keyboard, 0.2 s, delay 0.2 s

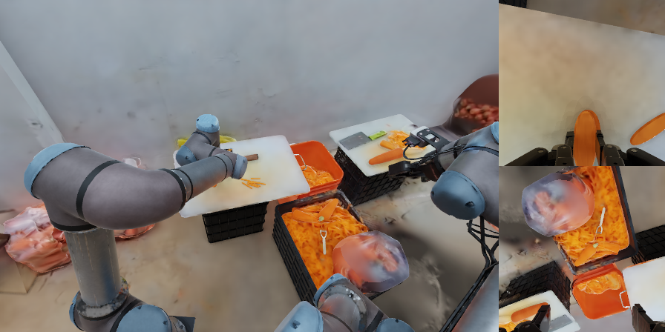R 456 540 465, -1 88 47, -100 -4 6, 88. L -128 852 708, -2 100 7, -91 1 -42, 26. Camera 1326, 3 74 67, 100 -3 0

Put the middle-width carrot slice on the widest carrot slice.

L> x25
